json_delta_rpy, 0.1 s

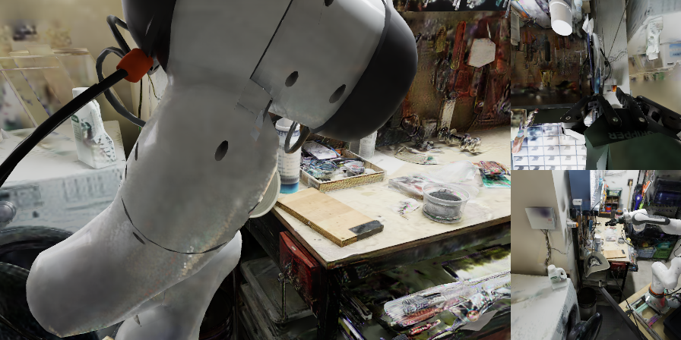R 559 170 473, 60 73 -34, -75 65 8, 37. Camera -291 -325 504, 80 47 -37, 51 -86 0

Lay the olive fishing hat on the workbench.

{"arm": {"position": {"x": 6.1, "y": 10.1, "z": -6.5}, "rotation": {"roll": -0.2, "pitch": 1.3, "yaw": 0.5}}}
